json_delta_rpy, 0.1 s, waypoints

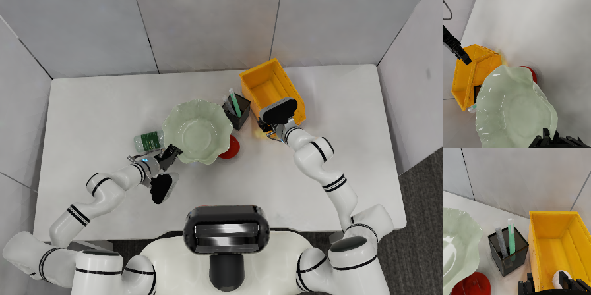R 469 -150 157, 63 22 -75, 41 -91 8, 43. L 373 134 129, 51 -46 -73, -54 49 -69, 4. Camera -37 1 1313, 34 0 -94, -4 -100 -1

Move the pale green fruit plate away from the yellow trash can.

{"right": {"position": {"x": 1.2, "y": 0.3, "z": 1.5}, "rotation": {"roll": 0.1, "pitch": -0.6, "yaw": -0.1}, "grip": 0.75}, "left": {"position": {"x": -54.1, "y": -16.5, "z": 4.9}, "rotation": {"roll": -0.5, "pitch": -0.6, "yaw": -0.6}, "grip": 0.00}}
